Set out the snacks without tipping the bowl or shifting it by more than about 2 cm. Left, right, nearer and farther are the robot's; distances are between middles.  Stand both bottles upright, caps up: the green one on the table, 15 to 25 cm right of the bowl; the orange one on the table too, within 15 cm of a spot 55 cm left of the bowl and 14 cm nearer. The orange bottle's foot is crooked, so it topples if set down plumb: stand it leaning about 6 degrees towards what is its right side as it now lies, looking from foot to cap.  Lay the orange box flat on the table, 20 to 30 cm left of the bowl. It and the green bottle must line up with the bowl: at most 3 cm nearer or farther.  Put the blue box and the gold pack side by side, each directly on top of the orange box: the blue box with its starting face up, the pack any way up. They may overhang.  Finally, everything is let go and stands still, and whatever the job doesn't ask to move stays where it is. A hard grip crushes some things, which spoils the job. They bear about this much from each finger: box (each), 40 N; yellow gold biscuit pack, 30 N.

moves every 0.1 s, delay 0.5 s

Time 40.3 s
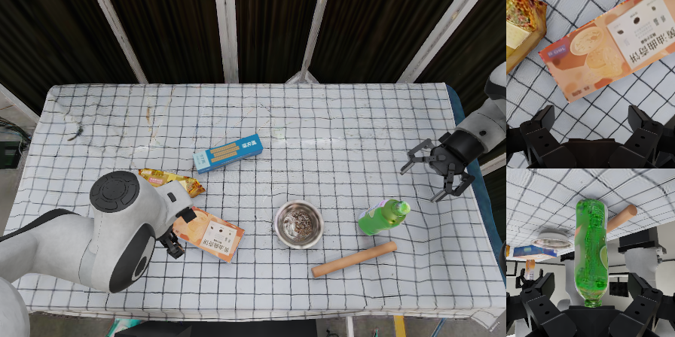C569 R600675305432544442565500424085e604597248 L449688281499600497556498417085e430544205

L494499543500524499500
L494499537500520499500
L495500523500513499500
L497500514500507500500
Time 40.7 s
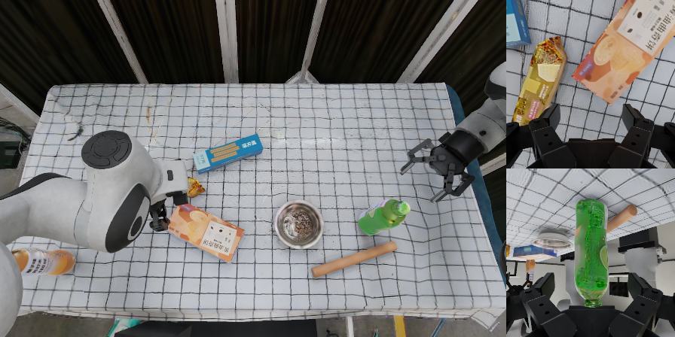C569 R600675305432544442565500424085e604597248 L446684298499600499517499401072e431544212

L500500504500503500500
hold
hold
hold
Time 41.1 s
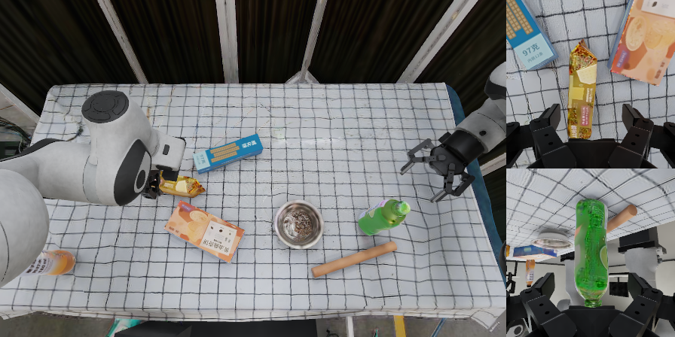C569 R600675305432544442565500424085e604597248 L443684317500600500482500402072e434547225

L500510500
L500519501
L499535503
L499542503
